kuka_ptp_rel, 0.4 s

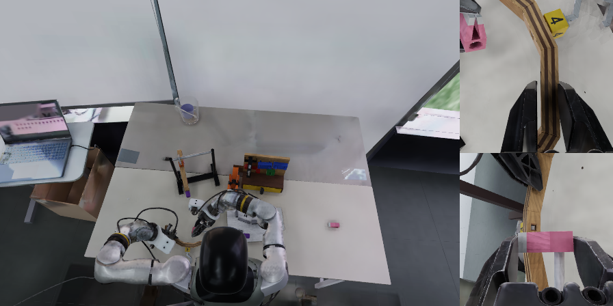R joints -85 -14 80 26 86 47 43, 178 123 91, -52 60 -61, 76 1 -65, 42. L joints -97 108 -133 -11 -3 -46 -29, 146 201 76, 4 -54 -84, -83 45 -33, 14. Camera -90 -17 1136, 51 2 -86, 4 -100 0

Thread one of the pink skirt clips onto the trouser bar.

R: PTP_REL {A1 1.06, A2 -3.44, A3 0.28, A4 -3.63, A5 -0.17, A6 -0.46, A7 -0.16}
R: GRIP(0.0)
L: GRIP(0.0)
